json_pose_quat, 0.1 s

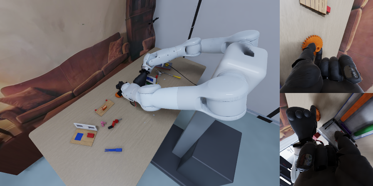R 506 41 101, 0 4 -100, -2 -100 -4, 14, tips 13 -137 185, 8 -159 187, -6 -136 119, 4 -135 105, 26 -135 103. L 645 121 16, 16 20 -97, 78 -63 0, 18, tips 20 139 188, 21 167 185, -2 143 106, 14 142 90, 40 133 86. Camera 75 610 843, 39 -54 -75, -81 -59 0
{"right": {"position": [0.506, 0.041, 0.101], "rotation": [0.020, -1.000, 0.009, 0.003], "gripper": 0.014, "thumb": [0.013, -0.137, 0.185], "index": [0.008, -0.159, 0.187], "middle": [-0.006, -0.136, 0.119], "ring": [0.004, -0.135, 0.105], "little": [0.026, -0.135, 0.103]}, "left": {"position": [0.645, 0.121, 0.016], "rotation": [0.057, -0.895, -0.427, -0.117], "gripper": 0.018, "thumb": [0.020, 0.139, 0.188], "index": [0.021, 0.167, 0.185], "middle": [-0.002, 0.143, 0.106], "ring": [0.014, 0.142, 0.090], "little": [0.040, 0.133, 0.086]}}

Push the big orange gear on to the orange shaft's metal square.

{"right": {"position": [0.506, 0.041, 0.112], "rotation": [0.020, -1.000, 0.010, 0.003], "gripper": 0.016}, "left": {"position": [0.643, 0.121, 0.029], "rotation": [0.053, -0.894, -0.431, -0.108], "gripper": 0.000, "little": [0.039, 0.133, 0.086]}}
